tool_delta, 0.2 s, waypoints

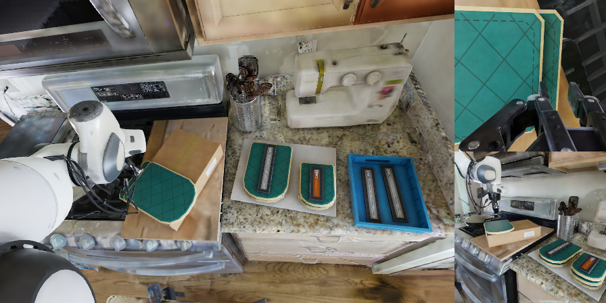R -431 660 377, -23 97 9, -84 -25 48, 28. Camera 847, -13 83 54, 99 15 0

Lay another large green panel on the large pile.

R491415465478515495501
